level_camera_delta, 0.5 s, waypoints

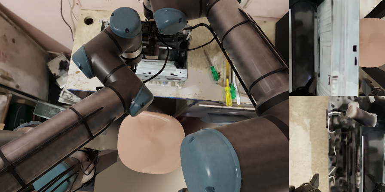R 17 731 424, -3 100 0, -8 -1 -100, 87. L -59 743 274, -2 100 -1, -8 -1 -100, 88. Camera 893, -2 98 21, 100 2 0

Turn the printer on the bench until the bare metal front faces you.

R501418498499500500501 L498417499500501500500
